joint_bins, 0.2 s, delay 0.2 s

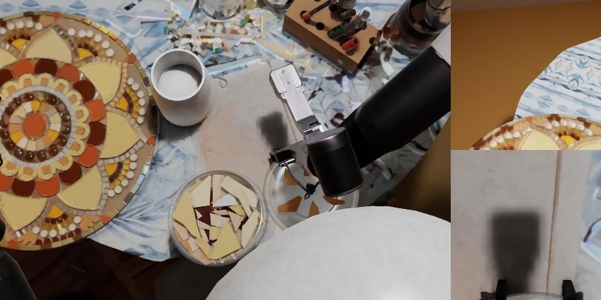R joints 73 51 -127 -128 128 -22 -66, 236 -182 15, 27 -6 -96, -21 -98 0, 52. L joints -16 19 8 -103 -28 60 8, 563 233 178, 79 -12 -60, -14 -99 1, 69. Camera 165 15 1019, 13 -9 -99, -56 -83 0

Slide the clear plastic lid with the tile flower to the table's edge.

127 127 128 128 128 127 127 191 128 128 128 128 128 128 128 255
